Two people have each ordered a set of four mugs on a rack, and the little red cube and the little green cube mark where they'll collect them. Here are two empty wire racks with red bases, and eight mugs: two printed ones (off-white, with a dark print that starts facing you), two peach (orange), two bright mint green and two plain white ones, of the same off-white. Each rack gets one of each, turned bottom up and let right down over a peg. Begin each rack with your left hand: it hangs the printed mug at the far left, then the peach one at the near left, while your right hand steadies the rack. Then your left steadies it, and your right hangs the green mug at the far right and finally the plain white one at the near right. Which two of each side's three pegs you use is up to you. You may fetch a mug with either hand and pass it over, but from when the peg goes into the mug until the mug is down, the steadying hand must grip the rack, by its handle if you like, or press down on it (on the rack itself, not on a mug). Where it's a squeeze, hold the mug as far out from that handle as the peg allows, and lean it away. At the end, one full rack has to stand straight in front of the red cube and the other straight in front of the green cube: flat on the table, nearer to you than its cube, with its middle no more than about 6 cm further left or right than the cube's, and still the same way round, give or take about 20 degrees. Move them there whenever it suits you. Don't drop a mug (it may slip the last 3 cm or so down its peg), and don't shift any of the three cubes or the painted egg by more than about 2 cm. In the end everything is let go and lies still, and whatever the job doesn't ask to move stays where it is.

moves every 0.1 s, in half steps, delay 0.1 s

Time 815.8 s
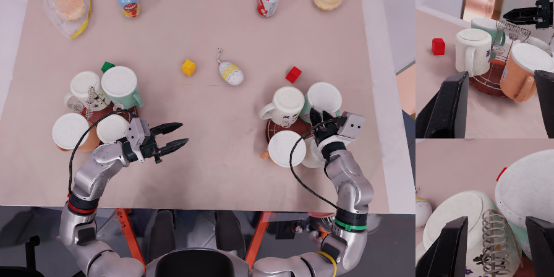C575 R575672314491536593593536495036e577665227 L489659293593502538537477410039e427672238

R473448437516472494500
R467438436521470490500
R472448449518476491500
R476452447518478488500
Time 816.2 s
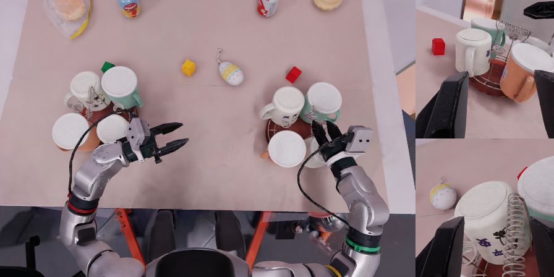C575 R572665303478531593594533512039e579662218 L489659293593502538537477410039e427672238

R480460445515478486500
R484466443512480486500
R487468452510482490500
R491478460507486493500
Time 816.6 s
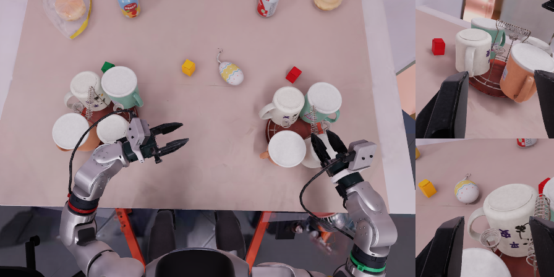C575 R568658294467525591593523527039e580661211 L489659293593502538537477410039e427672238

R493486468505490493500
R497492473502494497500
R498496479501494496500
R501498481
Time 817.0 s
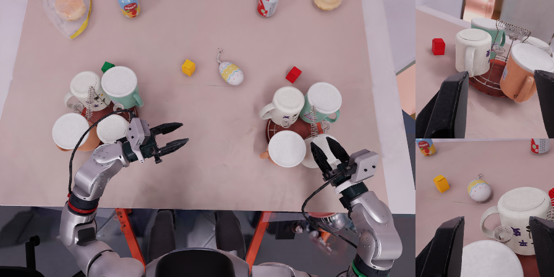C575 R565654288462523589592518535039e579661208 L489659293593502538537477410039e427672238

R500500483499496497500
R500500483
R501502484498498499500
R503504485
